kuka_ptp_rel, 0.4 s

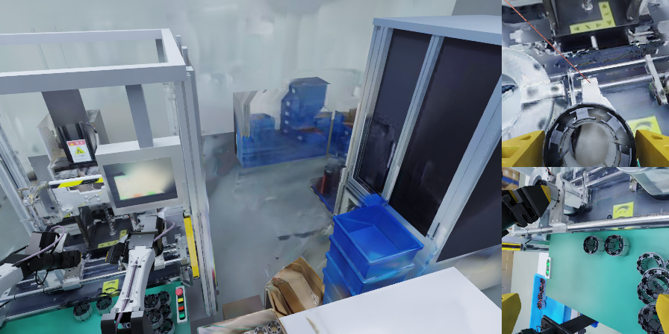R joints -11 80 87 -72 -43 5, 310 -176 303, 44 62 -65, 7 -75 -66, 94. L joints -21 104 91 -34 -7 -8, 477 69 217, 69 -12 -71, -17 -98 0, 59. Camera -448 -399 1104, 81 -24 -53, -29 -96 0

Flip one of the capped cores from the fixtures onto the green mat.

R: PTP_REL {A1 3.41, A2 -2.25, A3 -12.05, A4 19.00, A5 -12.79, A6 16.44}
L: PTP_REL {A1 0.58, A2 -5.27, A3 -2.93, A4 0.80, A5 5.28, A6 -5.69}
L: GRIP(17.6)
